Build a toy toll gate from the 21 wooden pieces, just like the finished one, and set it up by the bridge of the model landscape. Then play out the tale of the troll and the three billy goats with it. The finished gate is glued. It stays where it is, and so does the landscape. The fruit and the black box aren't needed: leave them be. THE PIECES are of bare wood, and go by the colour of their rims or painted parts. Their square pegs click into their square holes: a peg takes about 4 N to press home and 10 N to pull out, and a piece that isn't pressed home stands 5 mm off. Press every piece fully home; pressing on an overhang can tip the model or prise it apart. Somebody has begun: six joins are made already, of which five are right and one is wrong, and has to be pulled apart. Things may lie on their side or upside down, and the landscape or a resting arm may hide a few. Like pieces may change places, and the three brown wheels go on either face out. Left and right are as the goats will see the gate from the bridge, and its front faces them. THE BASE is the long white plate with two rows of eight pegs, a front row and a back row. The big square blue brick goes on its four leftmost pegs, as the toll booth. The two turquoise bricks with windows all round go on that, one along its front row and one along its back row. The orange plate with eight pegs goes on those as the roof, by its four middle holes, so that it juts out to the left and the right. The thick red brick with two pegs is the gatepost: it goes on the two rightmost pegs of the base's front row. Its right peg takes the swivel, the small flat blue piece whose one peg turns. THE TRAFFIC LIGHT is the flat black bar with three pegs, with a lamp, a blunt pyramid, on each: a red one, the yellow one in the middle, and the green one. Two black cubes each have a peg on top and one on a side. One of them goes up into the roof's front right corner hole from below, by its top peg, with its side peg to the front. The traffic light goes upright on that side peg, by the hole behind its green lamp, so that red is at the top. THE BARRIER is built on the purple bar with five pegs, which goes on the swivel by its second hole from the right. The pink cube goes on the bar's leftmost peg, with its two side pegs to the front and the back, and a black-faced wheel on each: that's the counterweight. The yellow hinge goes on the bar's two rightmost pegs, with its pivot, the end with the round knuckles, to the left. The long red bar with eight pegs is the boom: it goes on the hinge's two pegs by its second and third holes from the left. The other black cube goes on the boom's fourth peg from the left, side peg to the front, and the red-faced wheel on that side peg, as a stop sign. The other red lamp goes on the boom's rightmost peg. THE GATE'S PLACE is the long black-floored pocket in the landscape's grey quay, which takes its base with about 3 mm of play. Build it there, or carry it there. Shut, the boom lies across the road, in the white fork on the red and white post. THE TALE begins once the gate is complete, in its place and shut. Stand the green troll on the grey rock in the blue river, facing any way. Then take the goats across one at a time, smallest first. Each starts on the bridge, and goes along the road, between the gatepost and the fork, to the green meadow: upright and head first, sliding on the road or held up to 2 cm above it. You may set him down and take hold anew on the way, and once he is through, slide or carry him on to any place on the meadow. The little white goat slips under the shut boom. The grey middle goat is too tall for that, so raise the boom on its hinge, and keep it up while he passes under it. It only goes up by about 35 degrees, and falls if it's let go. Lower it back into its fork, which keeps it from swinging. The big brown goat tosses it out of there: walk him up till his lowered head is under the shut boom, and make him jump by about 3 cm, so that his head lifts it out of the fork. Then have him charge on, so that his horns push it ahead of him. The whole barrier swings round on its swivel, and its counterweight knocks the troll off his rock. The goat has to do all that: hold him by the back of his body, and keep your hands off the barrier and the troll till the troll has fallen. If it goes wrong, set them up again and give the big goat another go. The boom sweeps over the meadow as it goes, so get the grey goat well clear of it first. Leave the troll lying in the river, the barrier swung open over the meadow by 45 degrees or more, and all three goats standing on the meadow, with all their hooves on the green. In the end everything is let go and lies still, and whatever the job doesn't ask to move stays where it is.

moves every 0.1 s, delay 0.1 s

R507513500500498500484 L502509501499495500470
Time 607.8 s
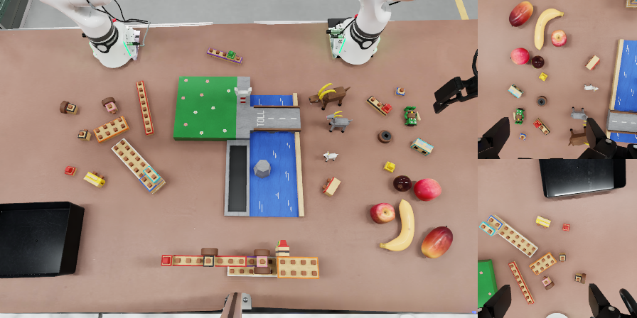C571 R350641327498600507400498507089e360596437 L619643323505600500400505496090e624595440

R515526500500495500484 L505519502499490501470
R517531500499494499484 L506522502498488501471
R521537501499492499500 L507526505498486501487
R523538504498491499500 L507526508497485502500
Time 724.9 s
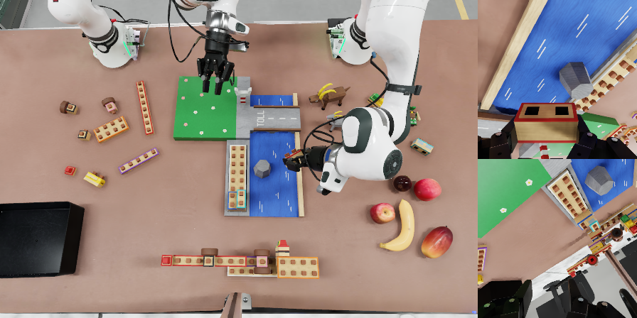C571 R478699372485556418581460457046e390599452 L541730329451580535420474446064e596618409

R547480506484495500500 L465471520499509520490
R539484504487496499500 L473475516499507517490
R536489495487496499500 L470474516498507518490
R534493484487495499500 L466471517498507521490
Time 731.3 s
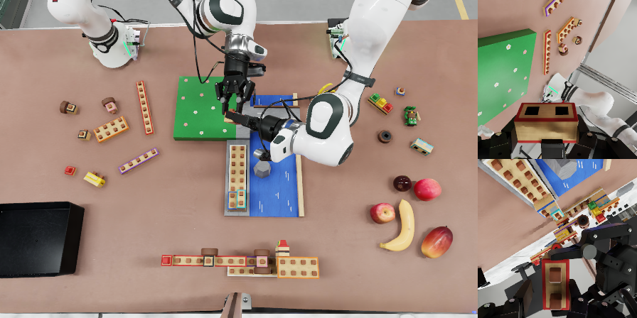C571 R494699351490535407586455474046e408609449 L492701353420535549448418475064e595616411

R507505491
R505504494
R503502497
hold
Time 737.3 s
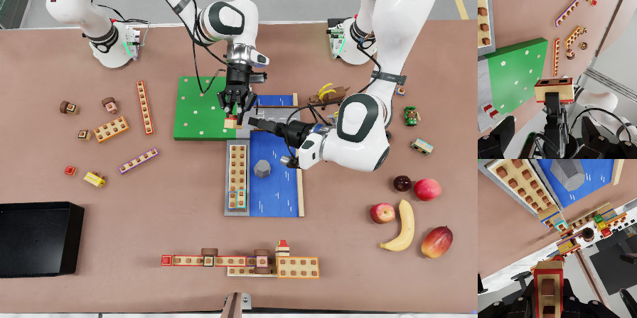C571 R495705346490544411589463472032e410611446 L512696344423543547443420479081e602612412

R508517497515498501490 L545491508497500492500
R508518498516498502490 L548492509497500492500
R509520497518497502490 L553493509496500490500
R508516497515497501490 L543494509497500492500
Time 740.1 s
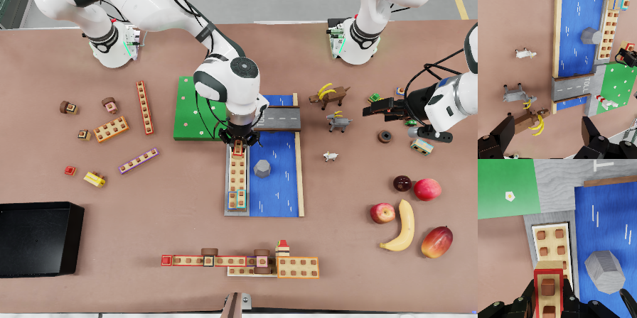C571 R498735336495598481600503492032e411627416 L593682341458587526410457497081e626595440

R512514506516495496490 L508502509
R512511506512497496490 L507502509
R512508506509499496490 L507502509
R512506508508500496490 L506501508
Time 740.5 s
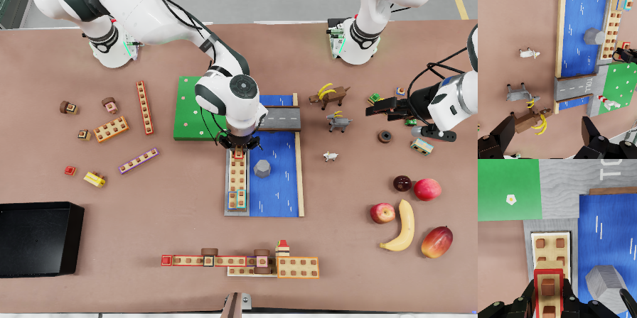C571 R499741336496600492600504497032e412632411 L595682342459587526409458497081e626595441

R511504509507500496490 L504500506
R510503509507500496490 L502499504
R509503508507500496490
R508503507506500496490
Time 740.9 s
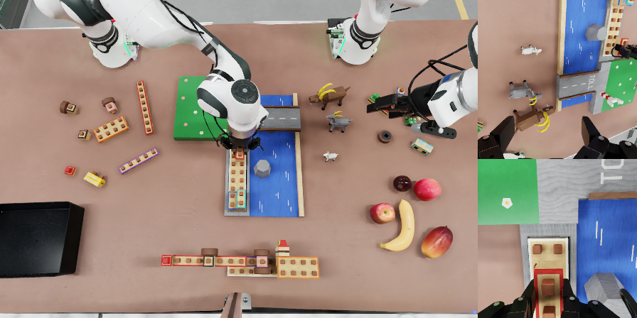C571 R499744338496600494600504499032e413634410 L596682344459588526409458499081e627595442

R508500506506501496490 L500501498
R508498505505501496490 L500501497
R509496504505501496490 L500501497
R509495504505501496490 L500501497
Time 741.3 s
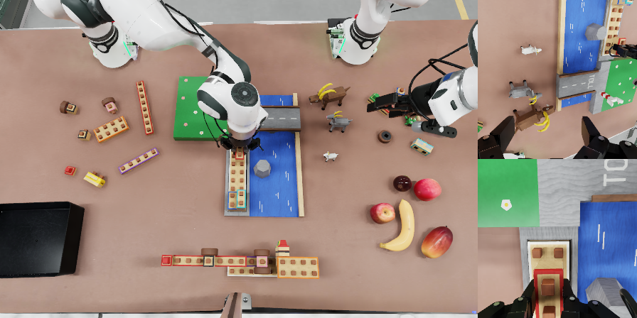C571 R499746338496600496600504499032e413635410 L596682344459588526409458499081e627594443

R509494504505501496490 L500501498
R509495505505501496490 L500501498
R507495503504501497490 L500501498
R504497502502501498490 L500501498
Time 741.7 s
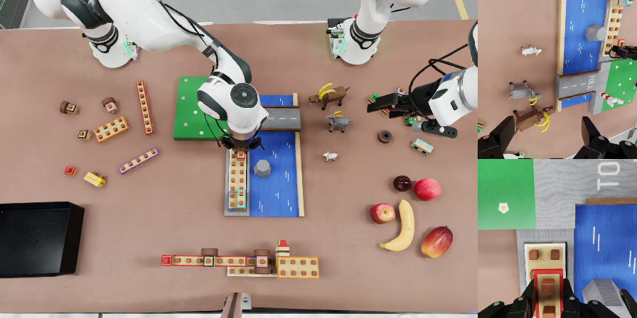C571 R501745339498600498600502499032e413635409 L596682344459588525409458499081e627594443

R502499501
hold
hold
hold
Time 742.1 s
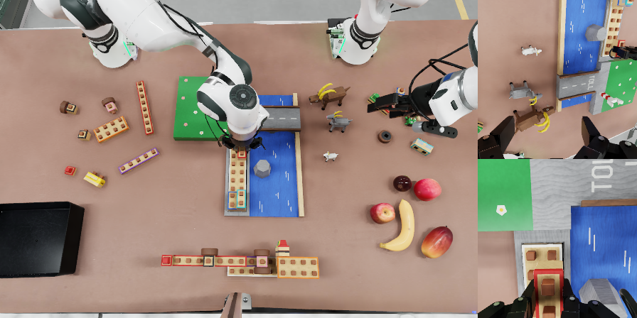C571 R501744339499600500600501498032e412636409 L596682344459588525409458499081e627594443

hold
hold
hold
hold
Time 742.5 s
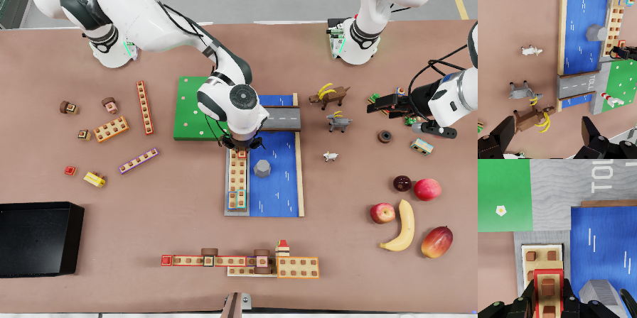C571 R501744339499600500600501498032e412636409 L596682344459588526409458499081e627595443

hold
hold
hold
hold
hold
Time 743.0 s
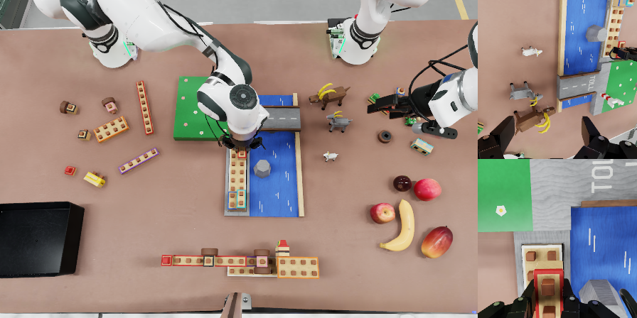C571 R501744339499600500600501498032e412636409 L596682343459588525409458499081e627595442

hold
R500502503
R500505506499500500490
R499508509498500500490
R499509511
R498508509
R496507506
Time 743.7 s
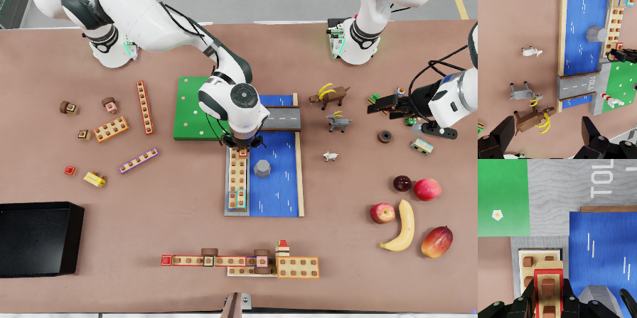C571 R502746342500600500600500500032e413636409 L596682343459588525409458499081e627595442

R495506502
R495506500497501500490
R495507500497501500490
R495508500497501500490
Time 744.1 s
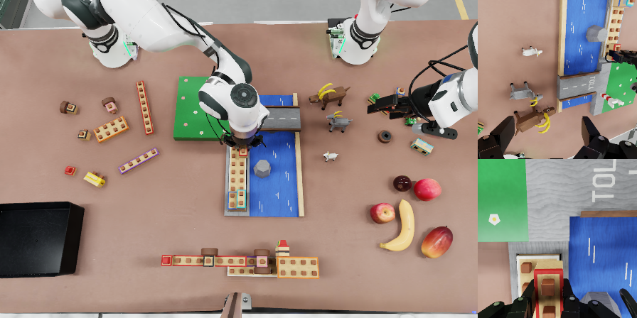C571 R502748343500600500600500500032e413636409 L596682343459588525409458499081e627595442

R495506500
R495504499
R496502499
R496501498
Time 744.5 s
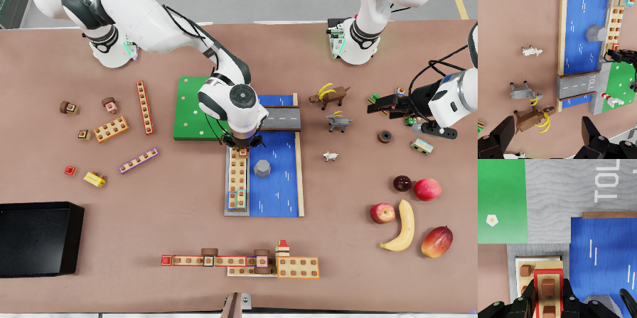C571 R502750343501600500600499500032e413636409 L596682343459588526409458499081e627595442

R496500499
R496499499
R497498500
R497498500
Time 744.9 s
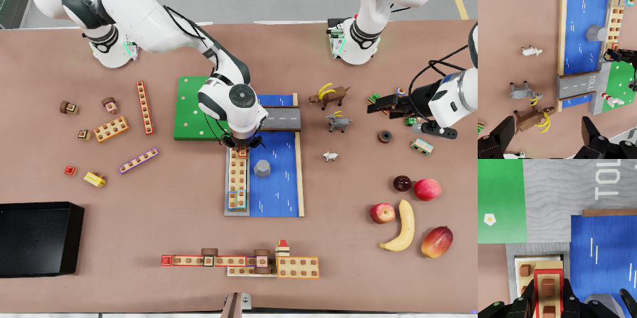C571 R502751343501600498600499499032e413636410 L596682343459588526409458499081e627595442

R498498500
R498498500
hold
hold
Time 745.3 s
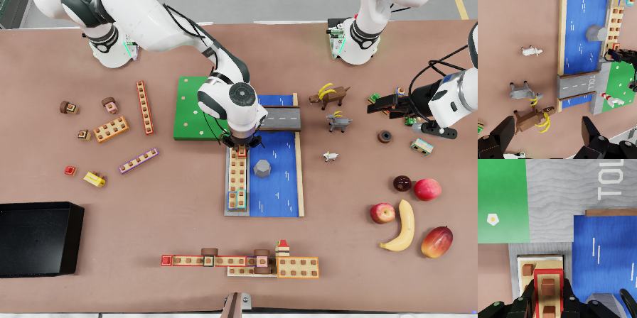C571 R501750343500600497600500499032e413635410 L596682343459588526409458499081e627595442

hold
R501501499
R502502499
R502502499
R502503499
R502503499
R502503499
R502504499
R502504499
R502504499
R502504499
R502504499
R502504499
R502503499
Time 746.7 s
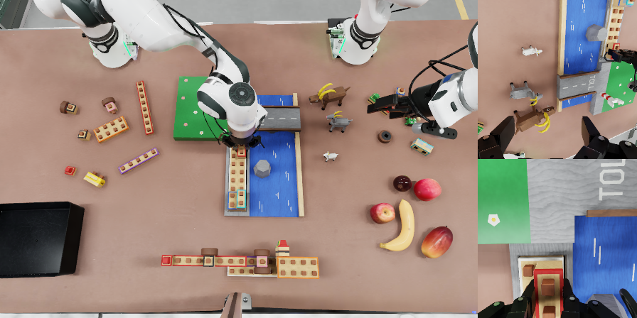C571 R501751343500600497600500499032e413635410 L596682343459588526409458499081e627595442

R501502499
R501502499
R501502499
R501502499
R501502499
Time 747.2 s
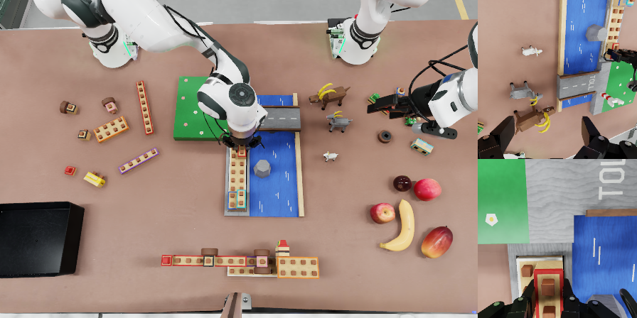C571 R501751343500600497600500499032e413635410 L596682343459588526409458499081e627595442

R500501499
R500500499
R500501499
R500502499
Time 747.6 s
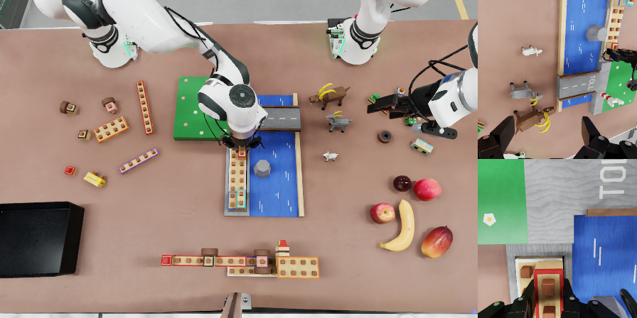C571 R501752343500600497600500499032e413636409 L596682343459588526409458499081e627595442

R500503499
R500503499
R500503499
R500503499
R500503499
R500503499
R500503499
R500503500
R500503500
R500503500
R500503500
R500502500
R500503500
R500503500
R500502500
R499505501501500500490
R498508501
R497511502501500501490
R496514503
R495517504502500502490
R495518505
R494521506502500502490
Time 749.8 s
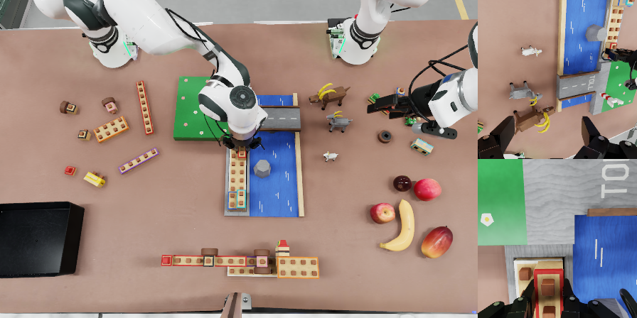C571 R501754343500600498600500499032e414637409 L596682343459588526409458499081e627595442

R493525507503500502490
R493525507503500502490
R493525507503500502490
R496513504502500501490
R499501501501500500490
hold
R499501501
hold
R499501501
R499501501
R499501501
R499501501
hold
R499501501
R499501501
R499501501
R499501501
R499501501
R499501501501500500518 L510508509499500498480
R499501501501500500518 L519516518499501497480
R499501501501500500518 L522519521499502497480
R499493501501500500511 L530523526498503495500
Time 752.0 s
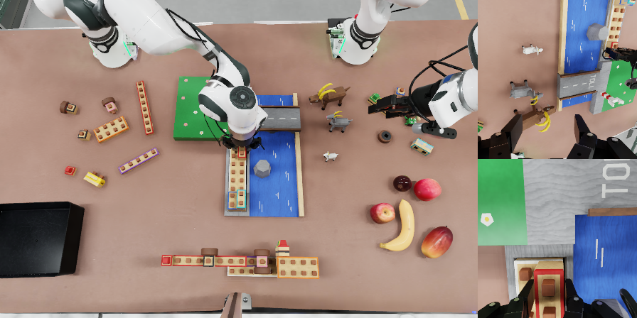C571 R501754343499600498600501499044e414637409 L597684345459587527409458498063e627595443

R501481502 L535525530497503493500
R501472504 L538526533496504492500
R500474505 L530519527496503494500
R497469507 L530519527496504494500
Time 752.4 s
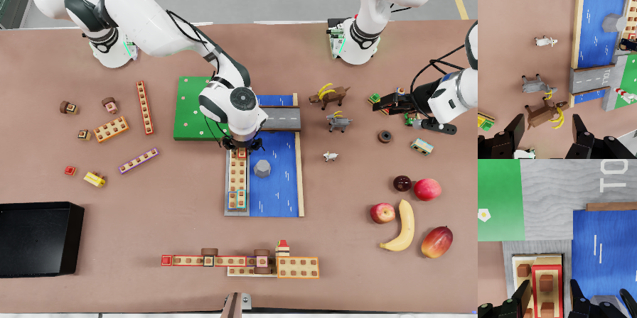C571 R502753341500600497600500498049e414638409 L605691351462588528408461500060e630594447

R495466509 L533521528496504493500
R494461510 L537525531496505492500
R494466511 L530520525497504493500
R490466511 L531520526496504493500
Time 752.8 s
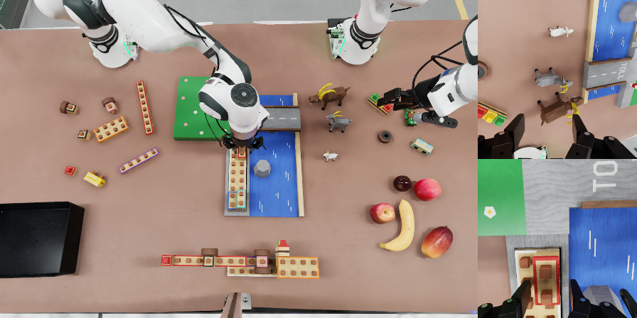C571 R502748340500600496600500498049e413636410 L612697358466590528407464503060e632593452

R485466511503501500500 L533521526496504492500
R480465511503501500500 L537524529496505491500
R480470512503501500500 L530518524496504493500
R469472513503504500500 L530519525496504493500
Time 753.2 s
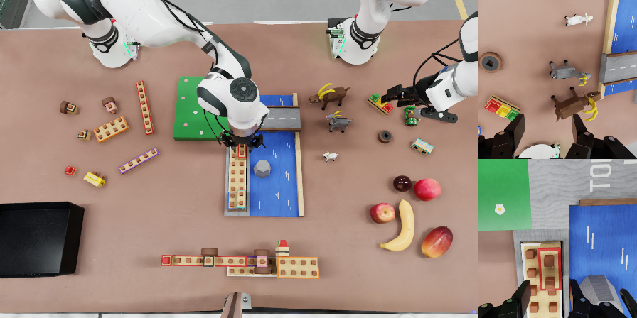C571 R501742339500600495600500498049e412633411 L619703365472592528405469505060e634593456

R458474513504508500500 L533520526496505492500
R448474513504510500500 L537523530496506491500
R457476513504509499500 L530517524496505493500
R455478514503510498500 L529517524495505493500
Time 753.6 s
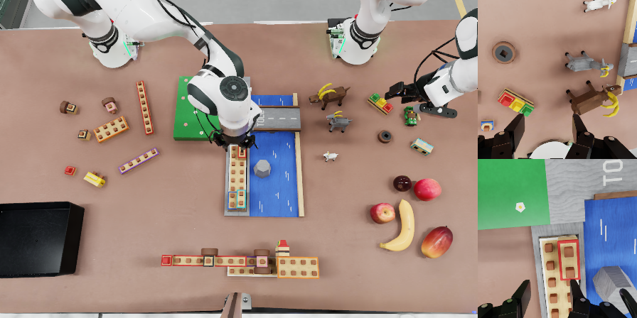C571 R493738338498600496600502492049e408627412 L627709372477593529404474508060e636593461

R453482514502511497500 L531518524495505493500
R448485514502513497500 L535521527495506492500
R456486514502511497500 L530516523496505493500
R454487514502512497512 L530517524496505493500
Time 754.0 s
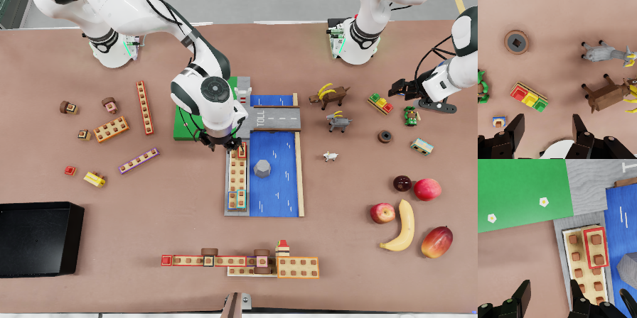C571 R481736337497600497598502482049e403621414 L634715378482594529403478511060e637594465

R453487514502513497512 L532518524495505493500
R449489514502514497511 L535521526495506492500
R457489514502511497500 L529516522496505493500
R456489514501512497500 L528516523496505493500
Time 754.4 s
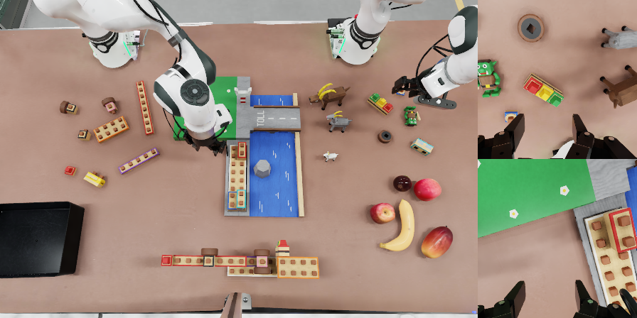C571 R469736335497600497595502470061e398616416 L642721385488595529402483514060e638594468

R455489514501514497500 L530517524496506493500
R450490514501516497500 L534520526495506492500
R459489515501513497500 L528516521495505494500
R457489515501513496500 L527517522495505494500
